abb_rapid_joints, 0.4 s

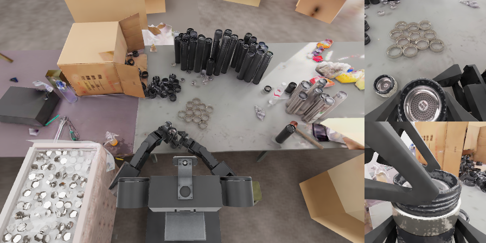R joints -17 11 39 -78 -17 21 -6, 444 64 158, 57 82 1, 82 -57 0, 62. L joints 16 -23 -28 104 33 -12 -48, 447 69 213, 61 -60 -51, -70 -71 0, 51. Camera -153 15 1311, 52 -1 -85, -1 -100 0
T_ROB_R: MoveAbsJ [-16.7,11.0,39.3,-77.7,-16.7,20.7,-6.4], vmax, fine, tool0;
T_ROB_R: g_MoveTo 61.8;
T_ROB_L: MoveAbsJ [16.1,-23.5,-27.5,104.4,32.8,-11.5,-48.0], vmax, fine, tool0;
T_ROB_L: g_MoveTo 51.3;

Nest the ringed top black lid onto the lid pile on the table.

T_ROB_R: MoveAbsJ [-16.5,10.9,39.4,-77.7,-16.6,20.1,-6.1], vmax, fine, tool0;
T_ROB_R: g_MoveTo 27.5;
T_ROB_L: MoveAbsJ [19.1,-24.7,-25.7,108.6,37.4,-10.6,-53.6], vmax, fine, tool0;
T_ROB_L: g_MoveTo 10.7;
